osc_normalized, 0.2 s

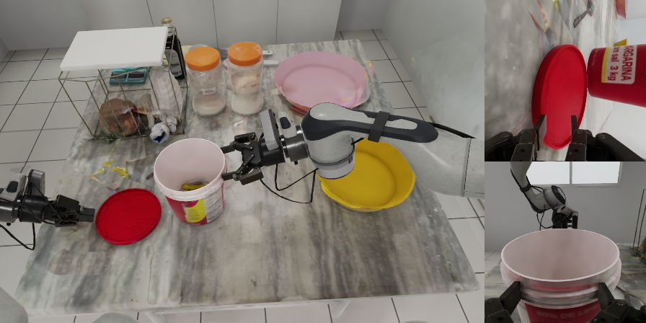R 539 106 178, -12 96 -25, 99 12 0, 88. L 458 494 43, 11 -90 -43, 5 -43 90, 32. Camera -7 7 861, 63 5 -78, 3 -100 -4

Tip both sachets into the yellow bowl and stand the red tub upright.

[0.000, 0.000, 0.000, 0.000, 0.000, 0.000, -1.00, 0.000, -0.006, 0.012, -0.014, -0.001, 0.000, 0.26]
